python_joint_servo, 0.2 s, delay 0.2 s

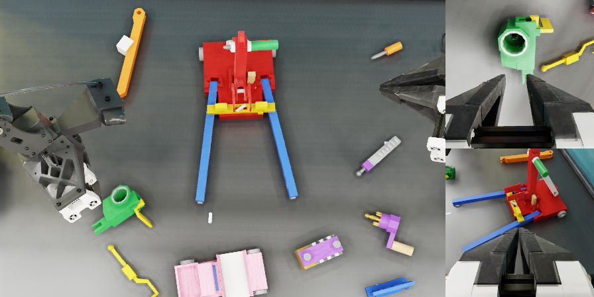R joints -17 -51 64 18 16 -21, 91 -194 213, 25 85 -47, 96 -29 0, 0. L joints 9 -13 58 -35 32 3, -18 186 66, -27 -34 -90, -78 -47 41, 20. Camera -149 -10 780, 27 2 -96, 3 -100 -1
right.servo_j([-0.291, -0.889, 1.122, 0.322, 0.276, -0.361])
right.gripper.move(0.000)
left.servo_j([0.153, -0.232, 1.017, -0.604, 0.552, 0.059])
left.gripper.move(0.020)

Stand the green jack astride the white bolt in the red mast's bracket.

left.servo_j([0.122, -0.179, 1.024, -0.673, 0.477, 0.107])
left.gripper.move(0.056)
